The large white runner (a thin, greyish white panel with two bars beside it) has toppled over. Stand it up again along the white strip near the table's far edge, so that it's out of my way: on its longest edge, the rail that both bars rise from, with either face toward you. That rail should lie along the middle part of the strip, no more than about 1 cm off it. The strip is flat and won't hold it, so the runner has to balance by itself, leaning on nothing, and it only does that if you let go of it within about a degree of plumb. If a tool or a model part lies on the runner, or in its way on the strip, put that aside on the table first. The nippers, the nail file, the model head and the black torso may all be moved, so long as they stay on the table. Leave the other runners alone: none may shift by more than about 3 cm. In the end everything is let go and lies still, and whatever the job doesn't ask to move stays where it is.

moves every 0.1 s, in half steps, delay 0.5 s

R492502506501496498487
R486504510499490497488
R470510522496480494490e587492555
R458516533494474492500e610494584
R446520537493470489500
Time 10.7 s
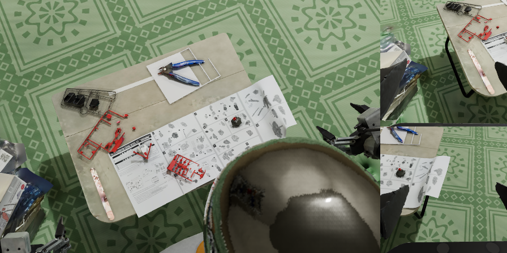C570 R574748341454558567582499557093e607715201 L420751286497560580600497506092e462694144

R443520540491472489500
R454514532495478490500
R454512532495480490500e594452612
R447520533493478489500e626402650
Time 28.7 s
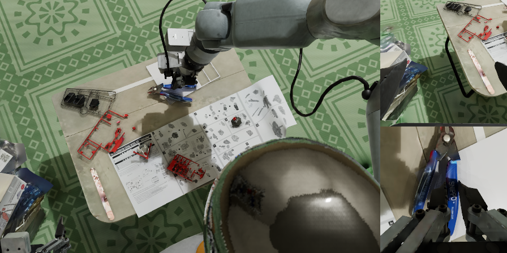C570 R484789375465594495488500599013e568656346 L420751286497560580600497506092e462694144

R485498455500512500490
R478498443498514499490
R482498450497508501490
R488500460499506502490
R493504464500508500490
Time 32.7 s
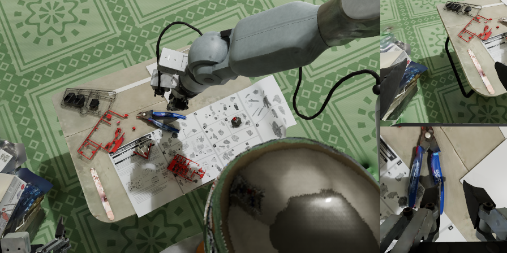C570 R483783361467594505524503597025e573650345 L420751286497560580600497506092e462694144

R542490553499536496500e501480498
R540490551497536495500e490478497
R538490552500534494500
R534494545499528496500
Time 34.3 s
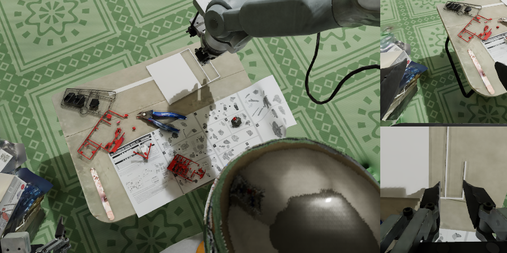C570 R506779389487597518583501555025e576644344 L420751286497560580600497506092e462694144

hold
hold
hold
R497516503500500500518
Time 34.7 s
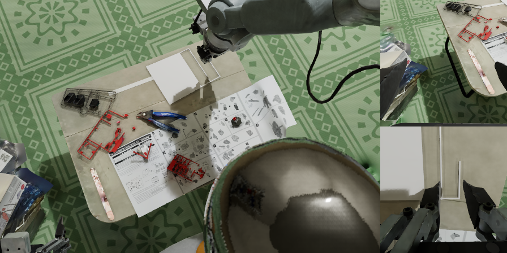C570 R508779390488598518586501551025e575644344 L420751286497560580600497506092e462694144

R496532507500500500518
R498544506501500498513
R498540508
R496534505
R498526506
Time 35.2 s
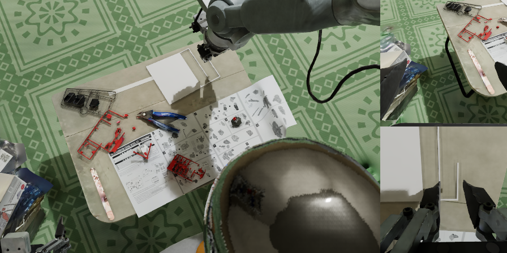C570 R507779391487597518586501551030e574645345 L420751286497560580600497506092e462694144

R501520504e501524503
R501516504e504520501
R500514500
R501514503
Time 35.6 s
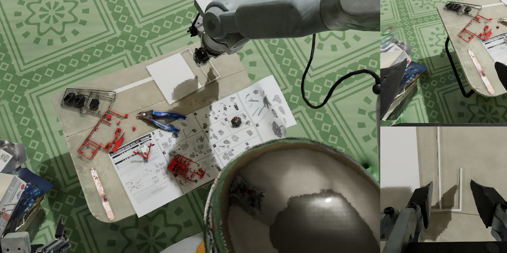C570 R506787392488598519586501551043e571649345 L420751286497560580600497506092e462694144

R499514502
R498512499
R498510499
R498508499
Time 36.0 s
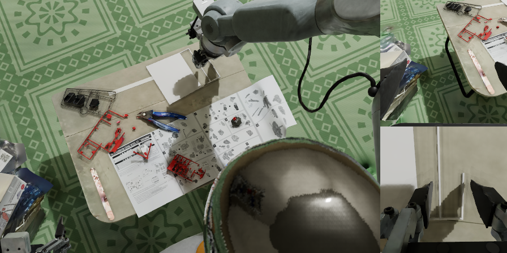C570 R506790393488598519586500551043e571653346 L420751286497560580600497506092e462694144

R500506500
R501506498
R501506496
R502506494
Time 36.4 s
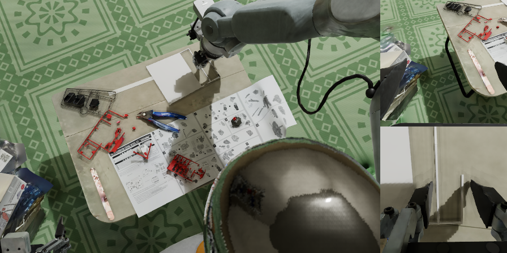C570 R506792394488598519586501551043e570654346 L420751286497560580600497506092e462694144

R502506494
R502506494
R502506494
R502506494
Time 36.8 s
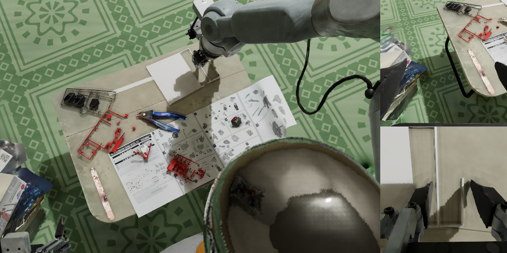C570 R506792394488597519586501551043e570655346 L420751286497560580600497506092e462694144

R502506494
R502506494
R502506494
R502506494
R502506494
R502506494498498499460
R502506494498498499460
R505506497498500499467
R507506498499500497469
R507506498501500498469
R506506496501500498469
R508498496
R508490496
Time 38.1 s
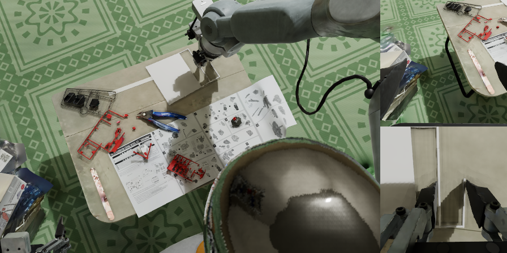C570 R505792394487597518586502552032e570655346 L420751286497560580600497506092e462694144

R505484497
R504480501
R504486501
R504494501
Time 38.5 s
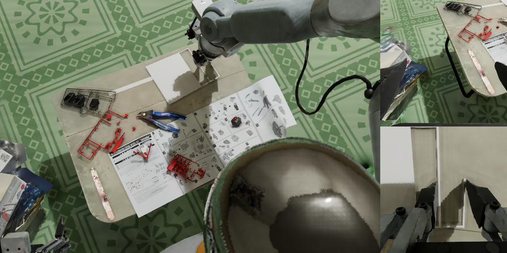C570 R505792394488597519586501552032e570655346 L420751286497560580600497506092e462694144

hold
hold
hold
hold
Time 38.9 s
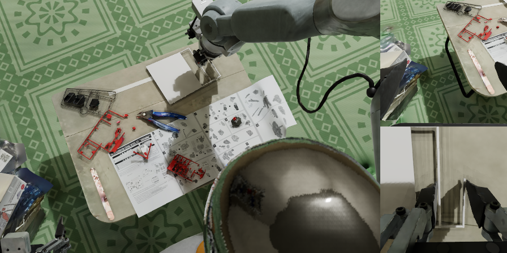C570 R506790393488598519586500552032e570653346 L420751286497560580600497506092e462694144

hold
hold
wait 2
R501500498499504502490
R503500497499510502490
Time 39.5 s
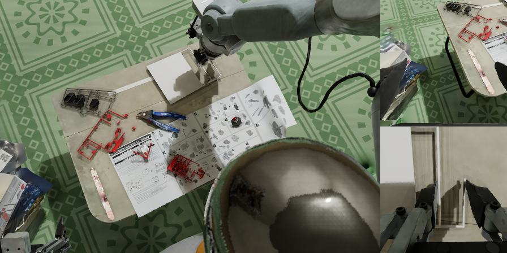C570 R506790394488598519586500552032e571653346 L420751286497560580600497506092e462694144

R506500494500520500490
R507500490500528500490
R509502486500532500490e531530502
R511504485500536500490e542544501
R507506479497538503490
R506504481497536501490
R511502487500534500490e530546497
